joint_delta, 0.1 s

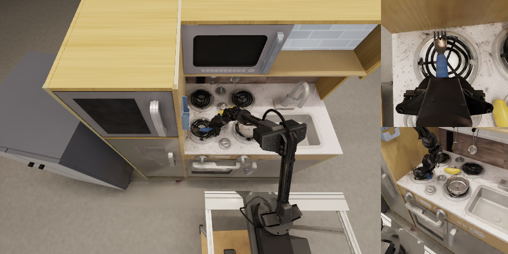R joints 13 36 11 44 40 -103, 350 151 40, 7 47 -88, 99 -14 0, 33. Camera 6 250 767, 44 -1 -90, -3 -100 0

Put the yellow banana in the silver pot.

R505466489414511535513
